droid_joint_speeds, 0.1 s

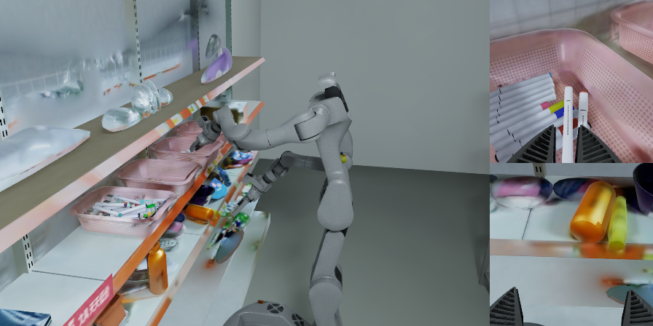R joints -103 0 0 -130 0 -56 0, 284 -226 -230, 65 0 -76, 0 -100 0, 119. L joints 3 -6 67 -67 -84 46 43, 530 -285 73, 63 -43 -65, -57 -82 -1, 25. Base. Camera -172 1832 803, 18 -92 -34, -98 -20 0

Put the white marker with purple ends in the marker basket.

[0.00, 0.00, 0.00, 0.00, 0.00, 0.00, 0.00, 0.01, 0.13, 0.51, -0.29, -1.14, -0.36, 0.30, 0.51, 0.79, 0.000, 0.000, 0.00]
